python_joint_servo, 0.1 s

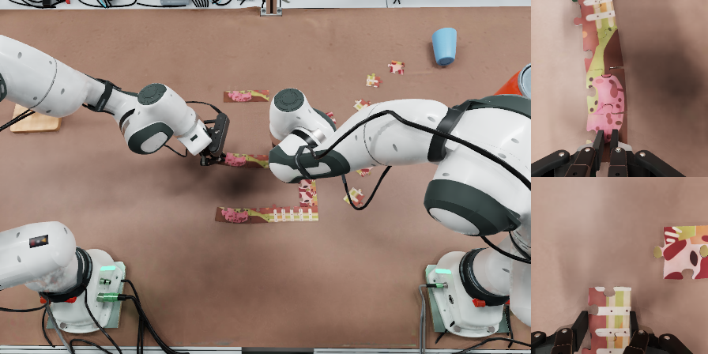R joints 66 35 -12 -113 13 147 136, 360 -33 10, 0 0 -100, -100 1 0, 49. L joints 16 36 -46 -141 34 170 44, 368 167 16, -5 -36 -93, -98 18 -1, 12. Camera -87 6 1038, 35 2 -94, 1 -100 -2
right.servo_j([1.153, 0.604, -0.213, -1.973, 0.219, 2.563, 2.382])
right.gripper.move(0.049)
left.servo_j([0.277, 0.625, -0.807, -2.456, 0.594, 2.973, 0.772])
left.gripper.move(0.012)

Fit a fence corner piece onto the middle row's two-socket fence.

right.servo_j([1.156, 0.593, -0.215, -1.977, 0.217, 2.557, 2.385])
right.gripper.move(0.065)
left.servo_j([0.276, 0.628, -0.804, -2.460, 0.594, 2.971, 0.772])
